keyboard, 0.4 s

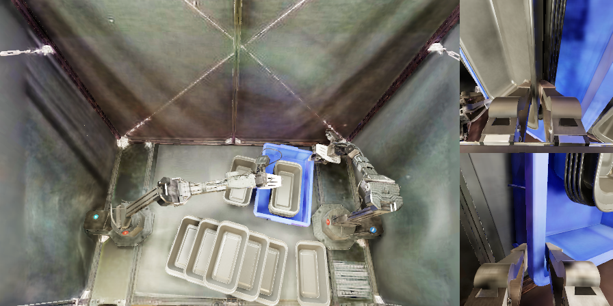R 407 1156 536, -48 86 15, -85 -50 15, 18. L 212 1143 409, 56 78 27, -83 53 19, 4. Camera 1239, 0 90 44, 100 -1 0

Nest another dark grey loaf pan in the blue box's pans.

R> x18 L> a24 r25 w5 z38
